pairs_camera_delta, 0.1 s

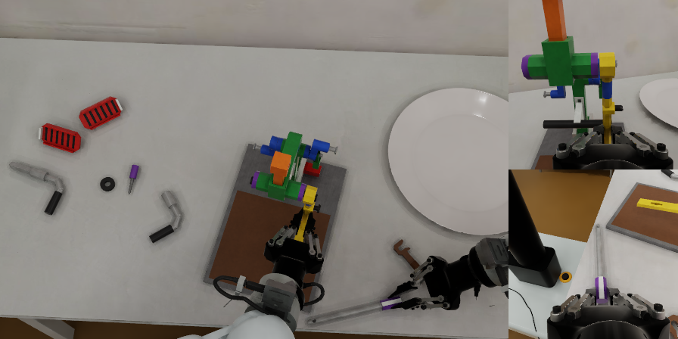R 247 234 1077, -66 45 61, -22 -88 41, 18. L 89 71 1025, 27 -63 73, 96 26 -12, 12. Camera 1092, 0 -42 -91

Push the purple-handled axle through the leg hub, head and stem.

R: position x=+0 y=-2 z=-5 rotation rx=-0.1 ry=+0.0 rz=+0.0 grip=-18 | L: position x=+0 y=+0 z=+0 grip=-12
